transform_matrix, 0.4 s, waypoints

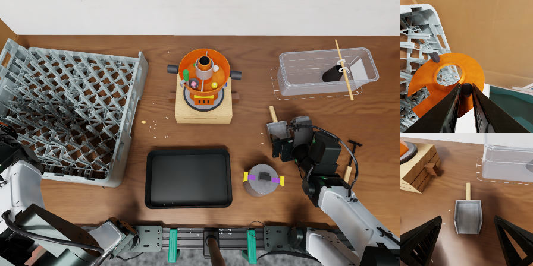R 313 -236 69, 77 16 -62, 20 -98 0, 89. L 280 609 234, 48 83 -28, 13 25 96, 17. Camera 64 35 789, 33 1 -94, 1 -100 0
right matrix: 0.607 0.200 0.769 0.313 0.124 -0.980 0.157 -0.236 0.785 0.000 -0.619 0.069; gripper: 0.089
left matrix: -0.866 0.130 0.483 0.280 0.500 0.253 0.828 0.609 -0.015 0.959 -0.284 0.234; gripper: 0.017

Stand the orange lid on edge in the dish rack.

right matrix: 0.607 0.199 0.769 0.313 0.122 -0.980 0.158 -0.236 0.785 -0.002 -0.619 0.069; gripper: 0.090
left matrix: -0.866 0.133 0.482 0.279 0.500 0.255 0.828 0.609 -0.013 0.958 -0.287 0.191; gripper: 0.000
